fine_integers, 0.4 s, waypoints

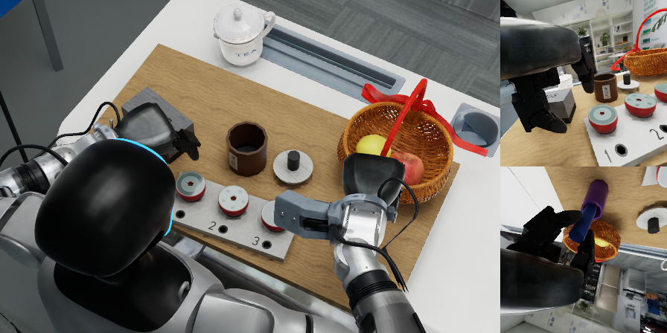R 333 -164 178, 30 -7 -95, 84 49 23, 21, tips 13 73 133, 9 98 126, -39 46 65. L 286 139 125, 27 -13 -95, -67 69 -28, 64, tips -4 -46 125, 0 -122 127, -41 -44 58. Camera -313 -317 1216, 50 26 -83, 46 -89 0
33257,-16418,17800,14482,24375,1328,2070,1279,7259,13339,929,9839,12579,-3947,4594,6499,28634,13893,12523,-11248,26994,-3345,6374,-425,-4616,12468,-16,-12247,12701,-4114,-4417,5826

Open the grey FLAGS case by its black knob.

33256,-16289,17323,14359,24424,1306,0,1282,7292,13331,916,9895,12596,-3947,4594,6497,31186,21361,12146,-13354,21457,-10275,6995,-416,-4661,12470,-11,-12224,12701,-4114,-4417,5825
